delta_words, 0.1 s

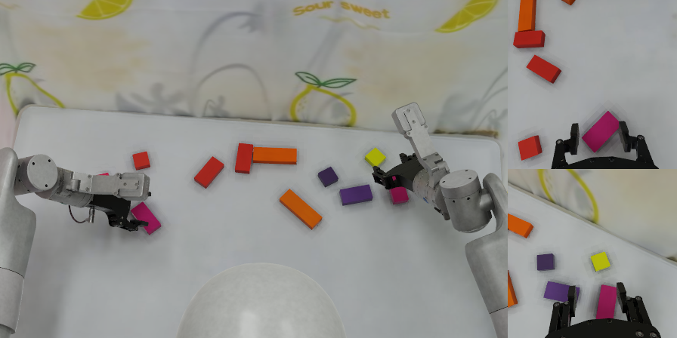R 258 1274 575, -27 76 59, 89 -3 45, 50. L -212 1311 506, 61 79 9, -4 14 -99, 50. Camera 1382, 0 91 41, 100 0 0

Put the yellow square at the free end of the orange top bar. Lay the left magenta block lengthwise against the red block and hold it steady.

R right 1 down 13 away 17 tipnear 3 ccw 4 tipright 1 L left 1 down 8 away 1 tipnear 1 cw 13 tipleft 5
